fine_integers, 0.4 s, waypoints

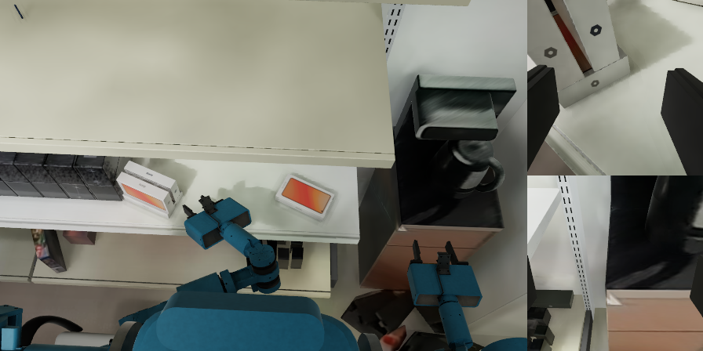R 379 -418 130, 93 1 -36, 1 -100 1, 72. L 480 181 90, 60 63 -49, 62 -76 -20, 48. Camera -48 -29 1257, 47 3 -88, 5 -100 0
37912,-41770,13038,25915,272,17710,7200,47991,18137,9031,-22541,-6654,-11944,4785

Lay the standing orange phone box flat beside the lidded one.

37921,-41757,13060,25919,256,17727,7200,47034,21058,10204,-20864,-13139,-9874,4799
